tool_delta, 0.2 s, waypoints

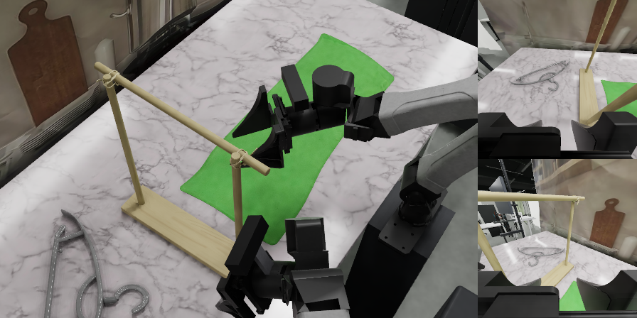R 8 822 651, -97 12 -21, -20 4 98, 74. L -14 872 384, -80 52 30, 38 5 92, 62. Camera 1021, 0 80 61, 100 0 0

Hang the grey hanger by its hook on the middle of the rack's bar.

R493480444500496497499 L496479502498484516501
